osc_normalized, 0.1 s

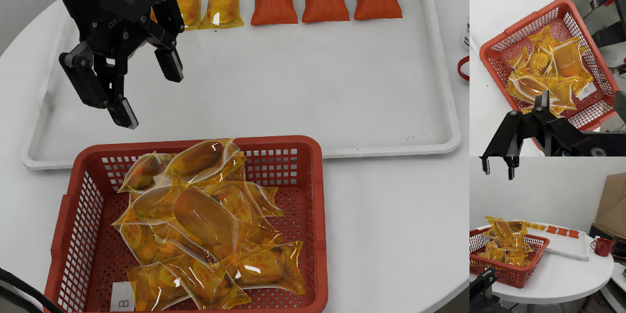R 389 37 327, -12 -19 -98, -93 37 4, 72. Camera -97 -209 855, 61 21 -76, 19 -97 -12

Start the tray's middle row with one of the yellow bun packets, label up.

[-0.011, -0.007, -0.099, 0.006, 0.049, 0.092, -0.64]
